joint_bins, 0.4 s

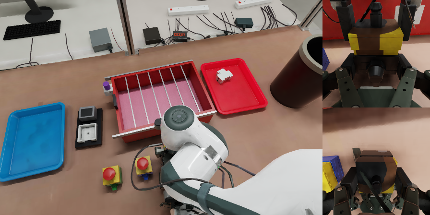R joints -72 -26 128 -129 31 141 40, 301 -89 70, 1 -2 -100, -10 -100 2, 63. L joints -90 54 6 -99 88 111 -153, 294 -89 24, 96 -9 -25, -9 -100 0, 63. Camera 143 -7 790, 47 -10 -88, -22 -98 -1

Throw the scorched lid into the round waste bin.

137 136 117 128 117 122 135 71 128 128 128 128 128 128 128 71
